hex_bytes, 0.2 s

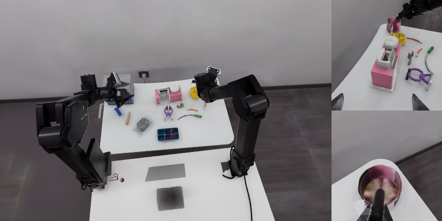R 233 823 598, 36 56 75, 91 -2 -42, 11. L -188 726 488, 85 35 39, 42 0 -91, 67. Camera 931, -1 89 46, 100 2 0

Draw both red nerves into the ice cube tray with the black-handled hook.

7A37FE85F800800800FFF8008008008008008003BB
